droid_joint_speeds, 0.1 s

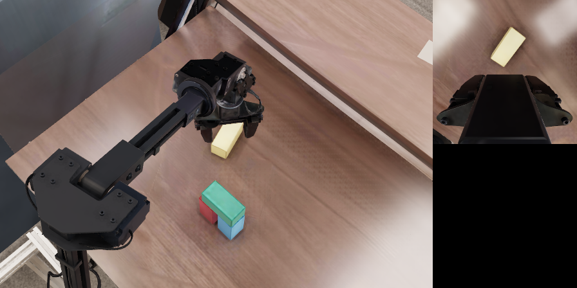R joints 15 12 7 0 69 -40, 330 87 95, 0 -1 -100, 83 -56 0, 50. Camera 52 -195 829, 30 34 -89, 74 -67 0

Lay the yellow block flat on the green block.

[0.04, 0.18, -0.08, 0.02, -0.11, 0.68, 0.00]
